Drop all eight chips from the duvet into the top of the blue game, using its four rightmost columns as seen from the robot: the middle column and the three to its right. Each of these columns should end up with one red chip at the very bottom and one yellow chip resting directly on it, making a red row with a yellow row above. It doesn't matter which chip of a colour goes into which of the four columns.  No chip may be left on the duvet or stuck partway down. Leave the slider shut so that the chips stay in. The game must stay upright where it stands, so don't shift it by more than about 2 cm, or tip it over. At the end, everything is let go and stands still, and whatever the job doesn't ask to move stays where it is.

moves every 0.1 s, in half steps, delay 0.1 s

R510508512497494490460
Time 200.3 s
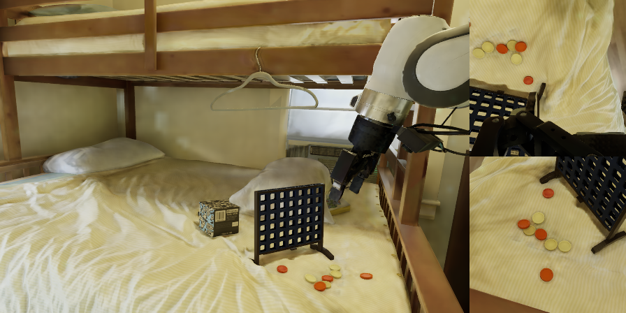C510 R560546398478596518429497429088e656447309

R522516525493486481460
R535530544489478470462
R545538564487472460472
R546546576485468454481
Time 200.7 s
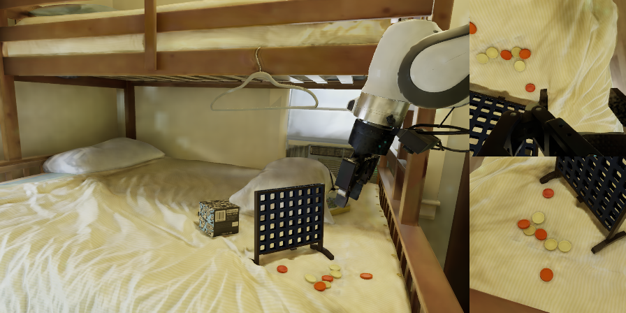C510 R563549400484598514434500425062e653446312

R548552582485466452490
R544558583483466453500
R543560581483466453500
R543562579482466451500
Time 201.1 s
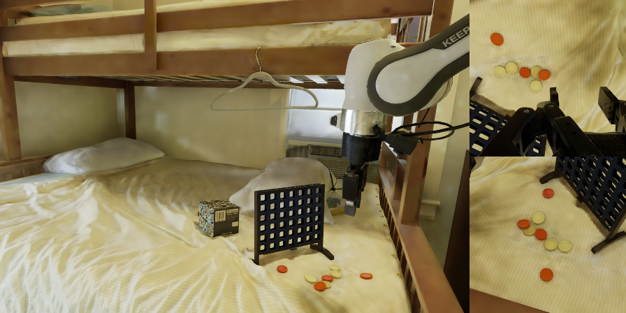C510 R571557408504600506447508416048e643445323

R542562577482466451500
R539562574483466453500
R539564574483466453500
R539564572483466453500
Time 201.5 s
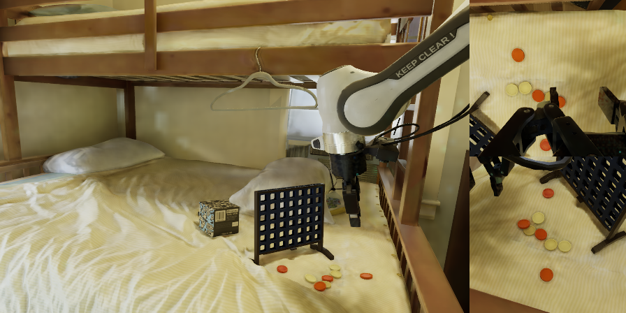C510 R577567416527596501464511407048e631447337

R538566570483468453500
R536568569483468453500
R533568568483468453500
R530570564483468453500
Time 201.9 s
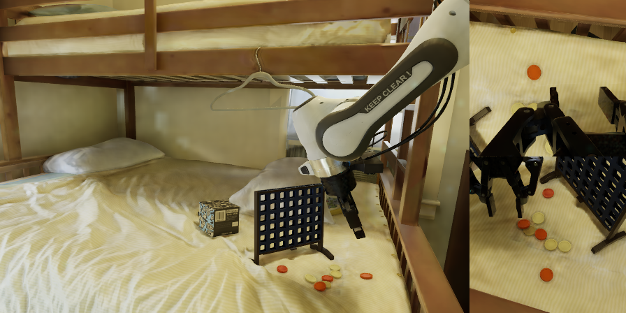C510 R584577424547588500482510402048e620453349

R527572561483466453500
R522574556483466453500
R519576553482466451500
R516576550485468452500
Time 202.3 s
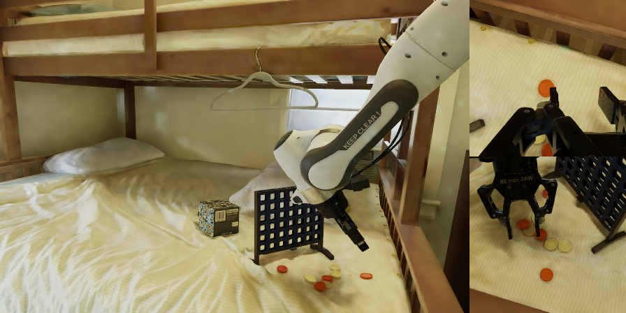C510 R589589430565576503500504400048e609463360

R513570546486470456500
R507554540490476463500
R503542534491480469500
R500530531493484475500
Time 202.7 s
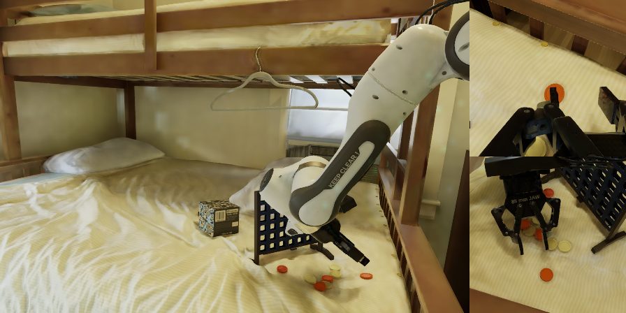C510 R592601434578562508514496401048e598475367

R499522527494486479500
R501518525495488481500
R500512523495490483500
R500510521496492485500
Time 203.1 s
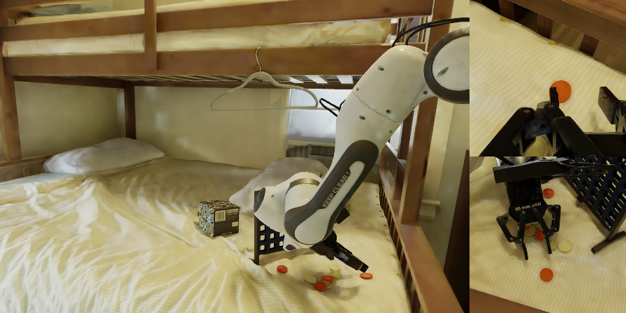C510 R593606435582556511519491402048e594481369

R499508519496492487500
R497508519496492487500
R499508517498492486500
R499504517499492488500
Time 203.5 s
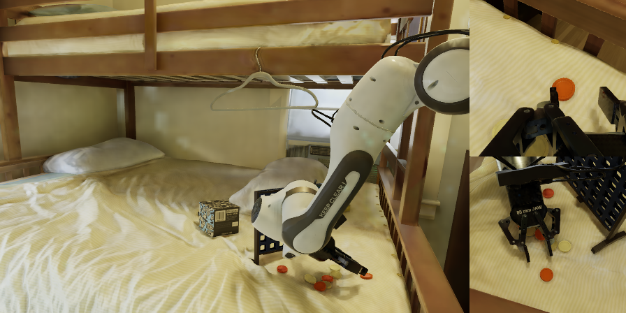C510 R593609436585551513522488403048e591485370

R498500515499494490500
R496494516500496492500
R496490516500498494500
R496488516
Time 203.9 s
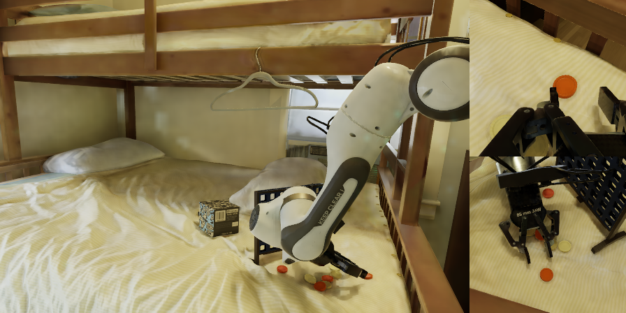C510 R593611436586549515524487404048e590487370

R498488515
R499492513
R500496506
hold
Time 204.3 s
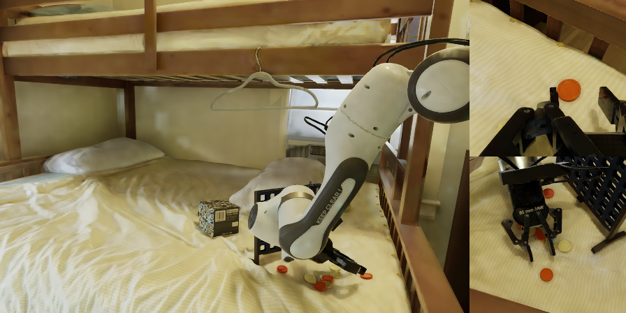C510 R593609437587548515524487404048e589488370

hold
hold
hold
hold
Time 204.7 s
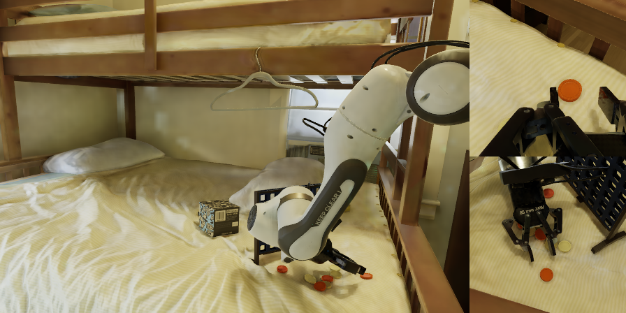C510 R593610438587547515524486404048e589489370

hold
R514506504497500503500
R525514508495500505500
R525516508495500505500
R529522507496500507500
R530526504496500507500
R530528502498500507500
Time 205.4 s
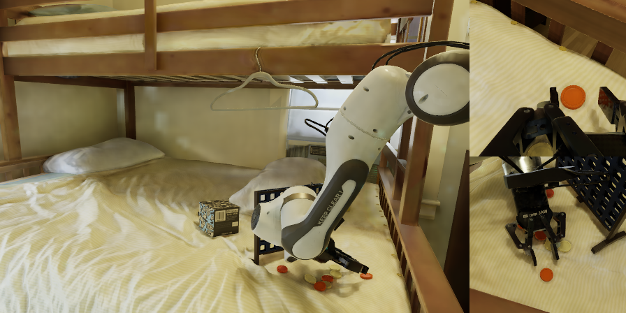C510 R596610439587547515524485404048e590489371

R527526499498500507500
R520526498498500507500
R518526497498500507500
R514526498500500506500
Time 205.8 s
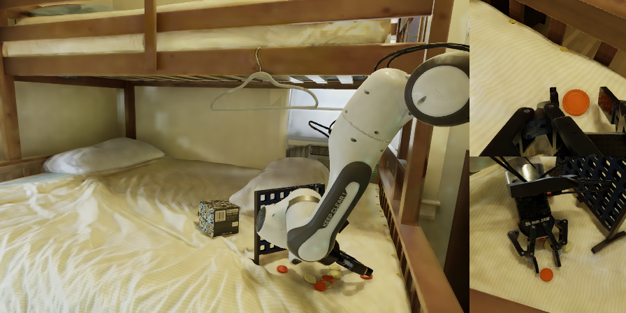C510 R599612440587547514524485404048e590489372

R512526497
R508526498
R505522496500500506500
R506518498500500506500
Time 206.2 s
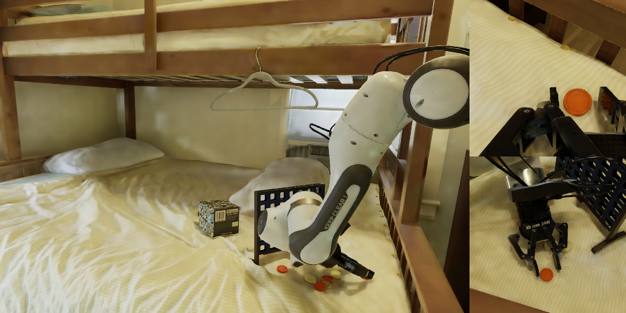C510 R600614440587547514524484404048e590490373

R504514499500500506500
R504514499500500506500
R504512499500502506460
R504512499500502506460
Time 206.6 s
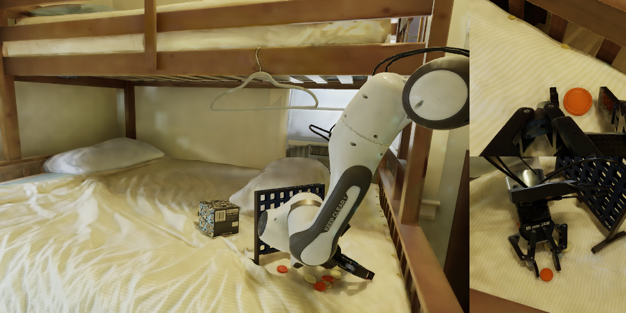C510 R600615440587547514524484404046e590490373

R503512497500502506460
R503508495501502504465
R500508494501500504471
R500508492501500504471
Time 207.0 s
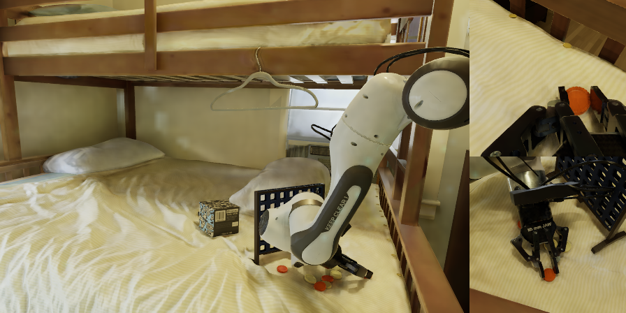C510 R601615440587548514524484404030e590490373

R500508492501500504471
R500506492
R500506492
R500506492
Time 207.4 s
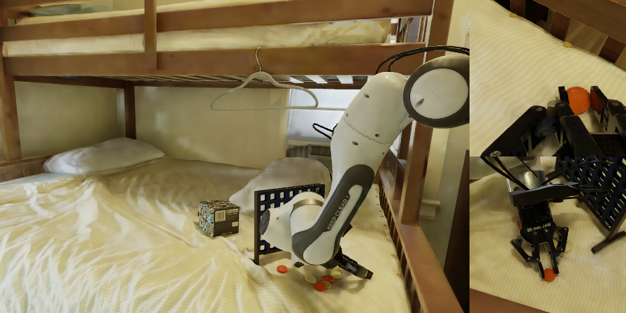C510 R601615440586549515525485404030e591490373

R500506492
R498504494
R498504494
R498504494
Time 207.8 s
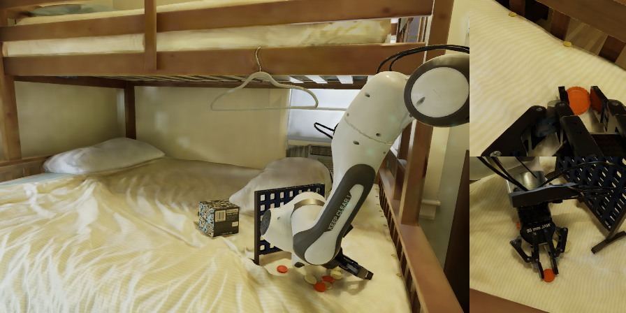C510 R601616440586549515525485404030e591489373

R498504494
R498504494
R498504494
R498504494
R498502494
R498502494
R498502494
R498502494
R498502494
R498502494
R498486494504508507490
R496468493509516516490
R492442494516524527490
R490416493520532534490
R484394494522534535490
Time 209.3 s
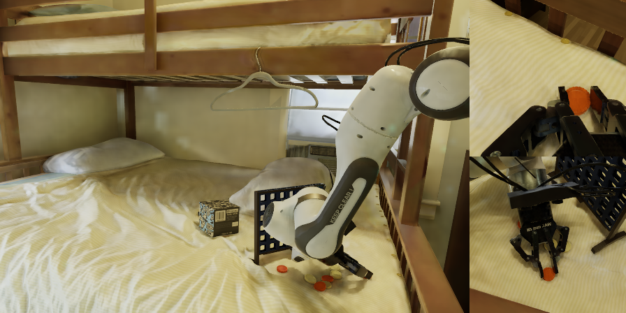C510 R600615440583553513521490403030e593487373

R482380497524536535490
R476380496525536537490
R472384497525536537490
R470392498525536537490
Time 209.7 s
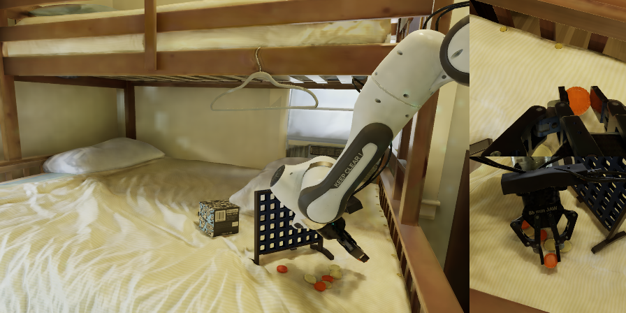C510 R596601442572569507503507400030e602473369

R467396501524536535490
R463400502524536535490
R460404505522536535490
R457406508522536535490
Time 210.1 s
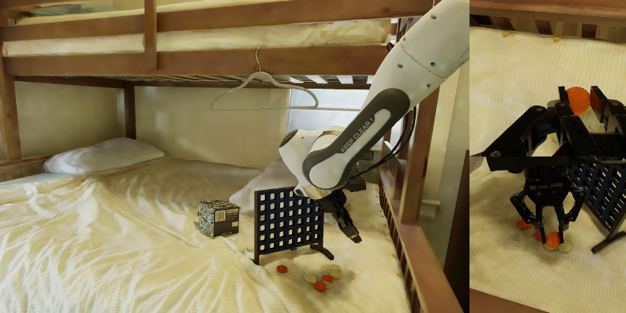C510 R591588444559581506483519403030e610464363

R455408510522536535490
R452410513522534535490
R450414514522534535490
R448416515522534535490
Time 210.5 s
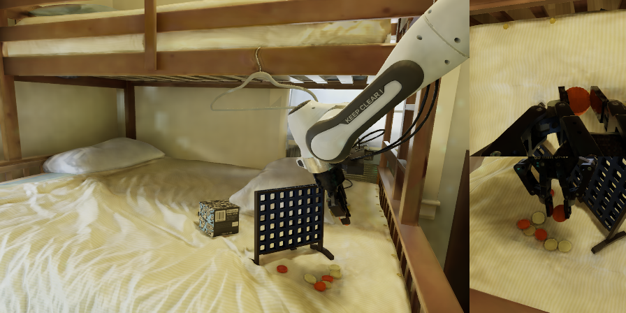C510 R583576447544589508463526411030e616458358

R447418517522534535490
R445422519520534536490
R446424521520534536490
R445428526520534536490
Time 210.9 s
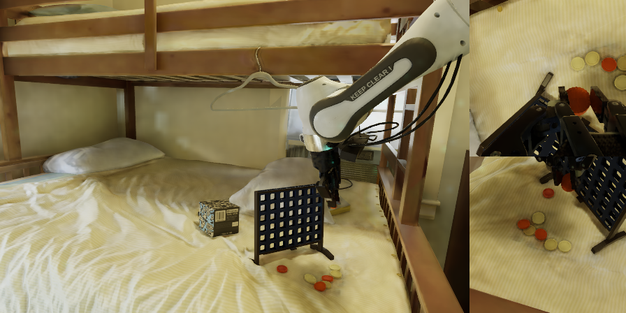C510 R574566451528595515443529423030e620455353

R444430528520534536490
R440434531520534536490
R439438534520534536490
R438444538520534536490
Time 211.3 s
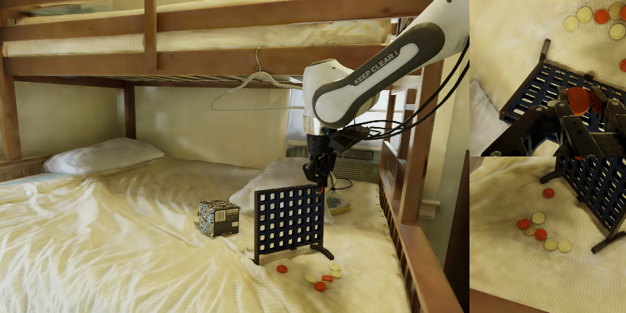C510 R565557457513596524426525438030e623453351

R437448542520532536490
R439462548520532534490
R444474547519530530490
R457486539513524523490
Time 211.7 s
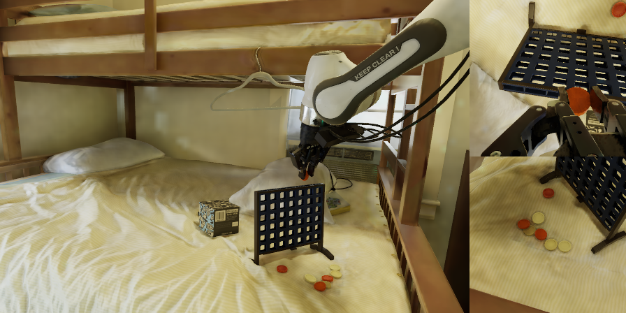C510 R555550464499594535413516454030e623453350

R466506534511518518490
R473520530508516514490
R478526527508514512490
R484526523507510509490
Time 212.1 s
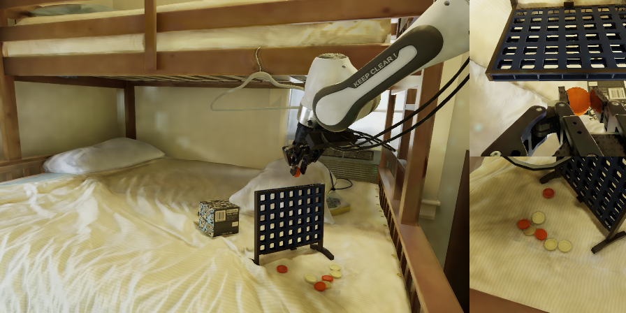C510 R550551468491590542407507465030e622453352

R487518520505508505490
R492514515506506500490
R493512512506506500490
R494514510506504500490
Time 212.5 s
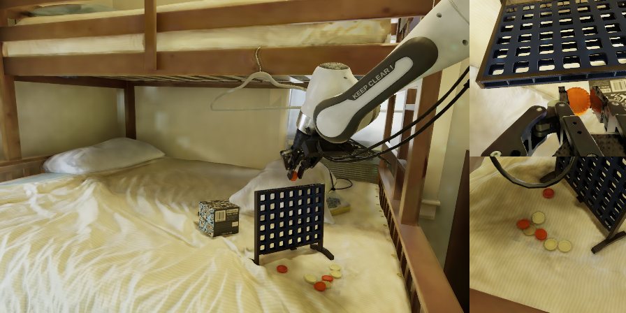C510 R549554470488589545405503470030e621455353

R496518507504504501490
R498514509
R498508509
R498502509
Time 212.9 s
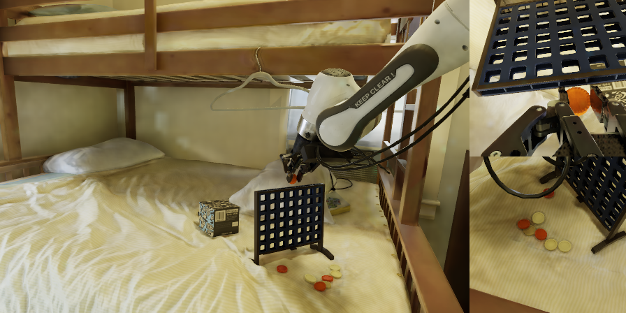C510 R549556470487587547404500472030e620455354

R498498509503500495490
R498498507502500493490
R496498507
R496498507
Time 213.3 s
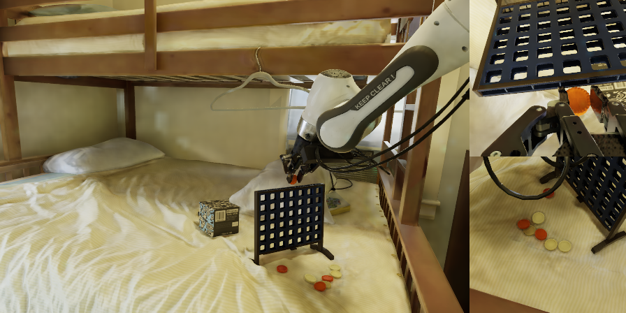C510 R549557471487587548404501472030e620455354

R498498507
R502500508
R502500506
hold
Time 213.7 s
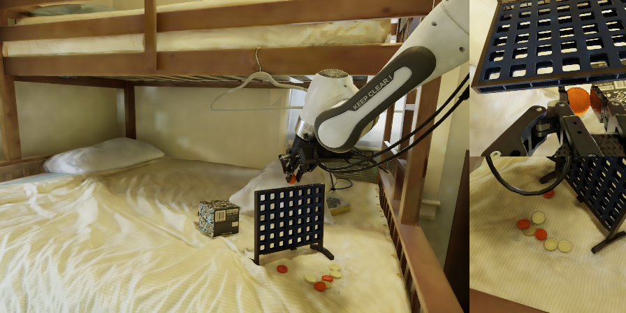C510 R548557471488587548404502472030e619455354

hold
hold
hold
hold
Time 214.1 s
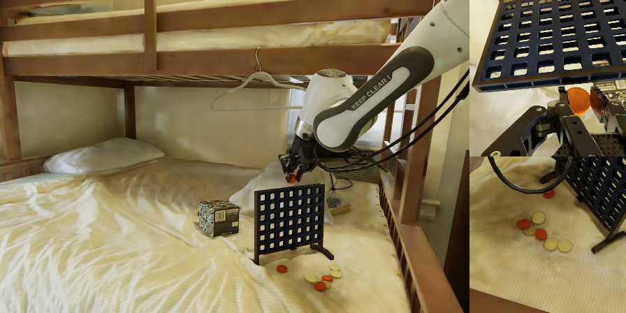C510 R548557472489587548404503473030e619456354

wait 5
R499506496
R499512496
R499516496
R499518496
R499520498
R499520498
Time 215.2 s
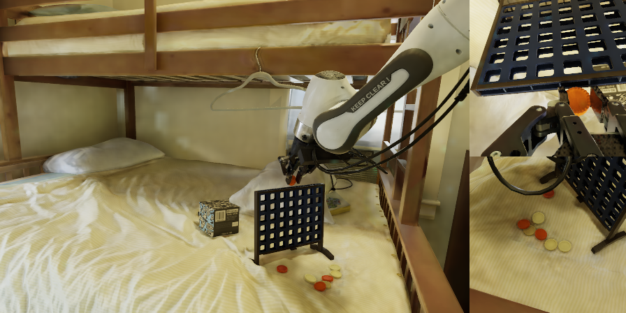C510 R548558472490588547404504473030e618456355

R499520498
R499514498
R498508501
R498504501
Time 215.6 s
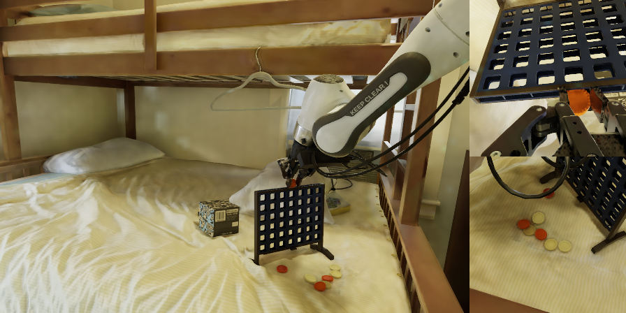C510 R549561471491588547404504473030e617457355

hold
hold
hold
hold
hold
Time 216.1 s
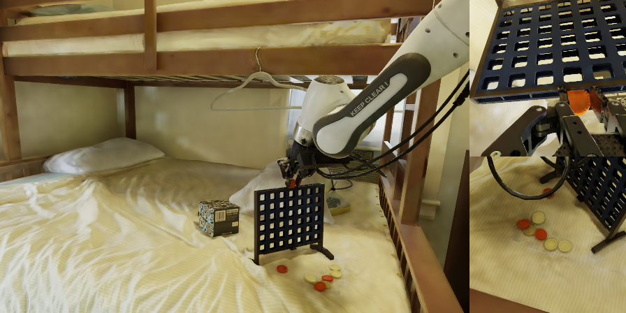C510 R548561471490588547404504473030e617457355

hold
R501504498
R501502498
R503502497
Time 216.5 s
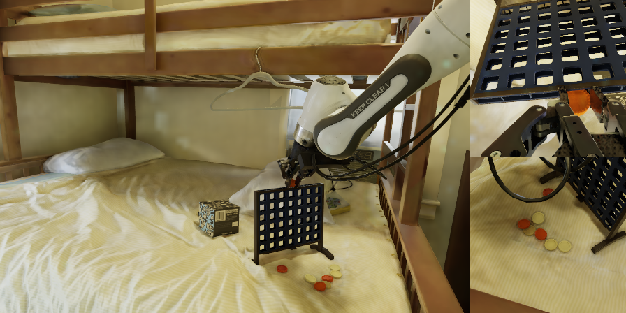C510 R548561472489587548404503473030e617457355

R503502497
R503502497500500500518
R503502497500500500518
R503502497500500500518
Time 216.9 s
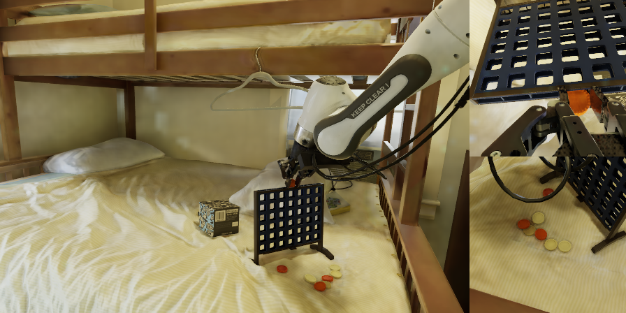C510 R548561472489587548404503472030e617457355

R500498500500500500511
R497492503
R497490505
R497492505
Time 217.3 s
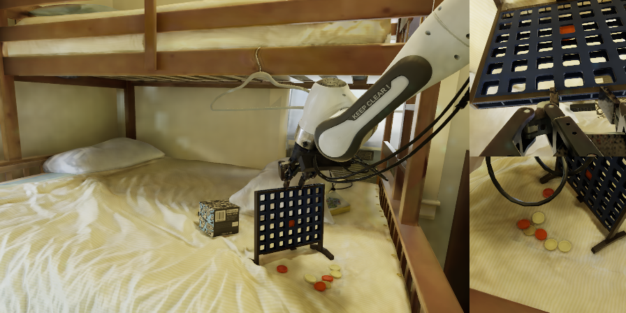C510 R549562471489587547404503473048e617457355

R497492505
R499492502
R499494502
hold
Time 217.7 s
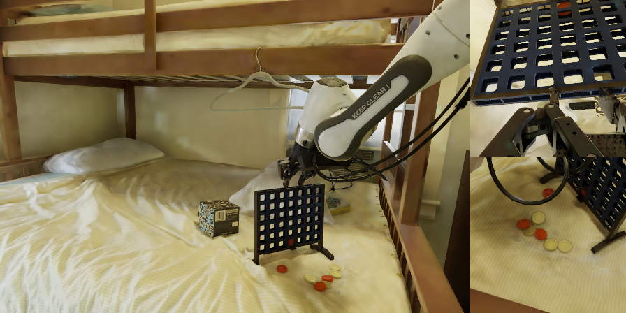C510 R548561471489587548404503472048e617457355

hold
R501484498493508506500
R502468493487516512500
R507458481478526519500
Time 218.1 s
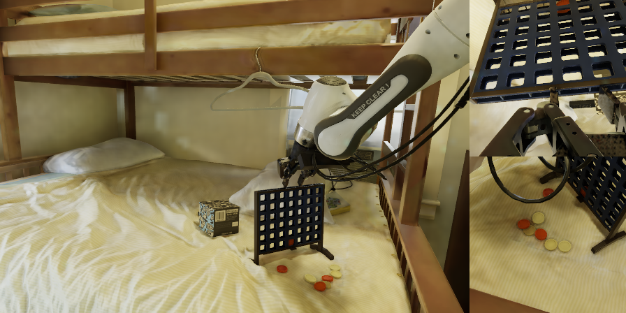C510 R548560472488587548403501474048e618456355

R510452468473532524500
R512466453470536527500
R513484442469536529500
R513508436467538530500
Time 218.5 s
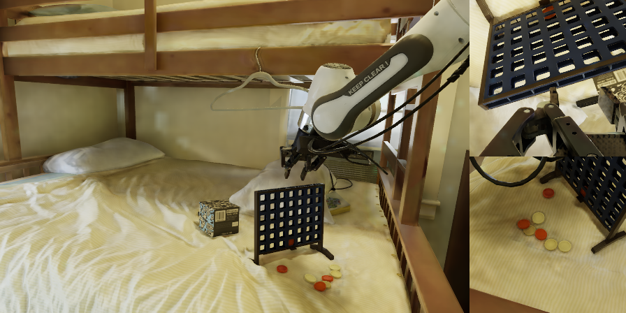C510 R549554469485590540401488490048e620454353

R514526432467538530500
R515538434467538530500
R513544436467538530500
R511546441467540530500
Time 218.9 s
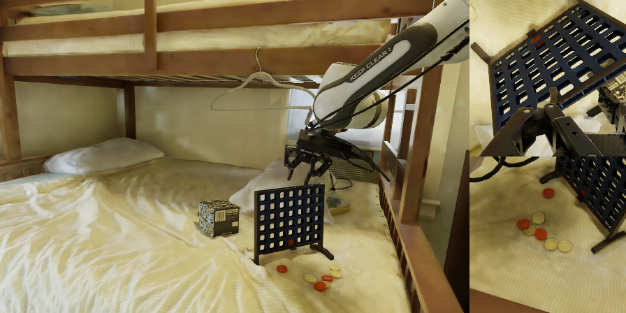C510 R550556462478593530404473512048e623453351

R508546446467540530500
R506546453469540531500
R504548455469540531500
R504550462471540531500
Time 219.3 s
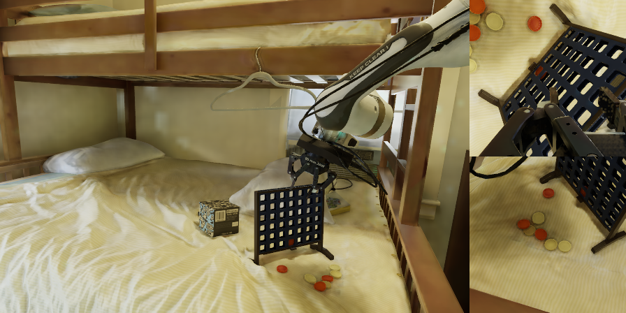C510 R550563455469593520414464535048e624453351

R503552466471540531500
R503556472473540530500
R502560477473538530500
R501564481473538528500
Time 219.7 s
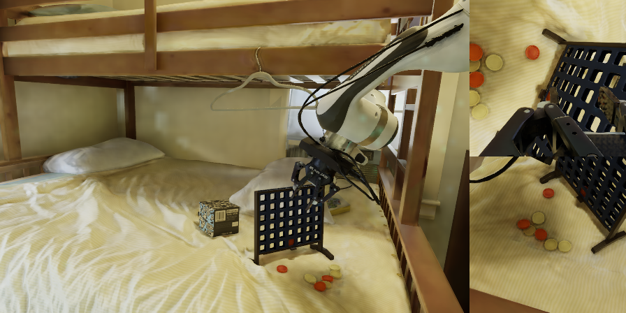C510 R550569450459590514429459558048e624453351

R502566485473538528500
R501566487475538528500
R499568490475538528500
R499568490475538528500
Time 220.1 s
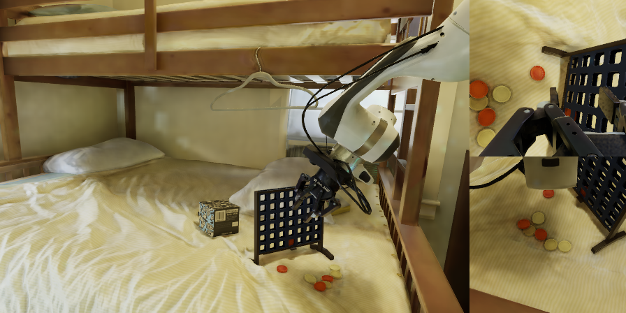C510 R550577447448585510449460576048e623455355

R500568492473538528500
R500568492473538528500
R498566492473538530500
R496564495471538531500
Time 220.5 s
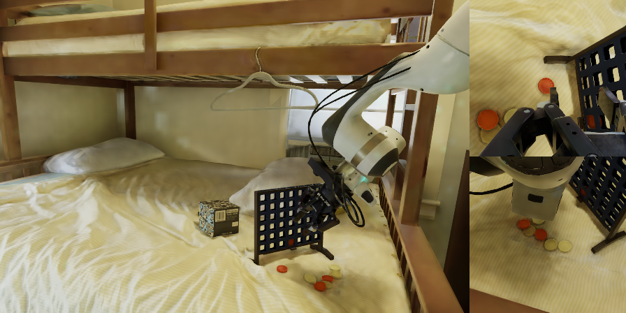C510 R549586445439579510470465589048e622457360

R496564495472538533500
R496564499472538533500
R496564501472538533500
R495566504473540530500
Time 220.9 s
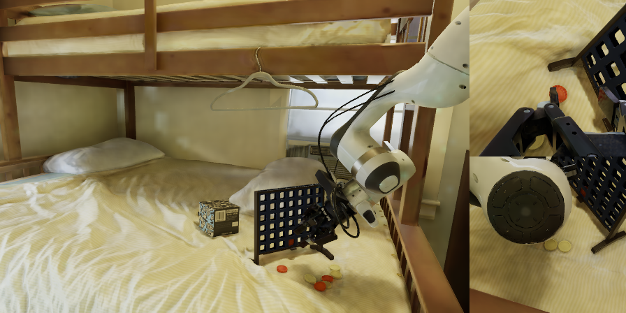C510 R549594443430570512493476597048e621461366

R495564505473538530500
R494548508481528522500
R494544510484524519500
R495538512488522516500
